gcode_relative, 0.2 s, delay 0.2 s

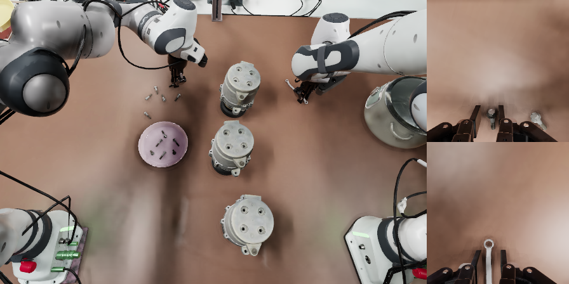R 533 -356 11, -13 -9 -99, -56 83 0, 28. L 596 176 11, -9 20 -98, -90 -43 0, 27. Camera -2 20 838, 37 -1 -93, 2 -100 2

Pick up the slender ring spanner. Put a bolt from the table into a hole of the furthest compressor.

T1 G91 G1 X-0.1 Y-0.3 Z0.0 A0.0 B0.0 C0.0 S27.8
T2 G91 G1 X0.0 Y0.0 Z0.0 A0.0 B0.0 C0.0 S27.4
